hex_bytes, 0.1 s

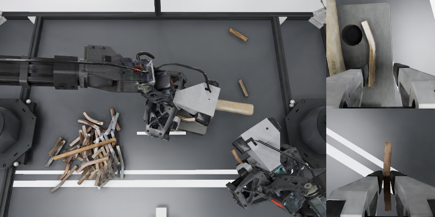R 179 558 33, -18 94 29, 84 -1 54, 8. L 30 566 149, 31 95 -10, -29 0 -96, 29. Camera 704, -1 96 29, 100 1 0

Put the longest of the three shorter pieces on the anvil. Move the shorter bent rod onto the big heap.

800800800800800800FFF80B7F28058008008007A3
